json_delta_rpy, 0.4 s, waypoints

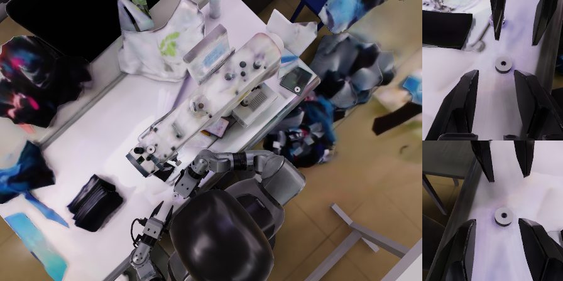R 116 113 35, -19 84 -51, 98 21 -1, 36. L 112 178 42, 34 -80 -50, -92 -39 0, 32. Camera 147 -59 792, 5 -4 -100, -66 -75 0

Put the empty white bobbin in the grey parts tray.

{"right": {"position": {"x": 6.3, "y": 9.2, "z": -6.4}, "rotation": {"roll": 0.0, "pitch": 0.0, "yaw": 0.6}}, "left": {"position": {"x": 0.1, "y": 0.4, "z": 0.2}, "rotation": {"roll": 0.1, "pitch": 0.1, "yaw": 0.0}, "grip": 0.40}}
